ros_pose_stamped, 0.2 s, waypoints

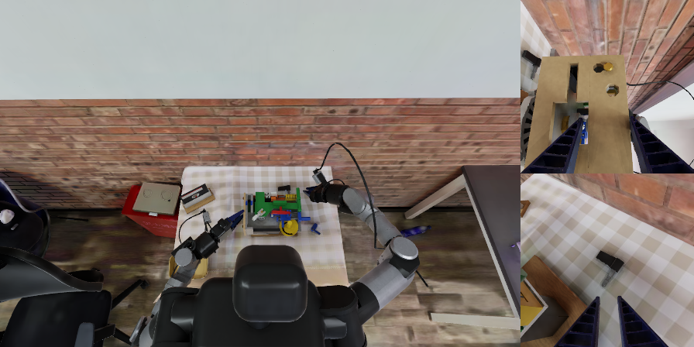R 513 -225 142, 46 60 -66, 67 -72 -19, 21. L 371 69 230, 71 -70 0, 0 0 100, 52. Camera 25 -4 1296, 45 0 -89, -1 -100 0
right_pose: {position: {x: 0.5135, y: -0.2248, z: 0.1423}, orientation: {x: -0.862, y: -0.295, z: -0.342, w: 0.228}}
right_gripper: {position: 0.0213}
left_pose: {position: {x: 0.3708, y: 0.0689, z: 0.2301}, orientation: {x: 0.652, y: 0.270, z: 0.273, w: 0.653}}
left_gripper: {position: 0.0516}

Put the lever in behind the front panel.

right_pose: {position: {x: 0.5149, y: -0.2226, z: 0.1263}, orientation: {x: -0.867, y: -0.277, z: -0.344, w: 0.230}}
right_gripper: {position: 0.0211}
left_pose: {position: {x: 0.3707, y: 0.0687, z: 0.2299}, orientation: {x: 0.652, y: 0.270, z: 0.273, w: 0.654}}
left_gripper: {position: 0.0507}
